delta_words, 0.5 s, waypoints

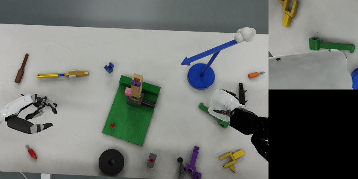R 301 886 193, 35 92 -17, -72 38 58, 43, tips -42 124 185, -41 183 195, -48 131 147, -67 136 137, -87 143 129. L -219 738 147, 94 18 -29, 30 -2 95, 26, tips 18 111 196, 16 172 199, 28 130 154, 49 134 148, 71 139 144. Camera 956, 0 96 30, 100 0 0

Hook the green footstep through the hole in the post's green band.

R left 8 down 11 away 9 ccw 3 tipright 2 open 8t500501500i500499500 L left 10 up 8 near 11 cw 1 open 7t500501500i500499500m500500500
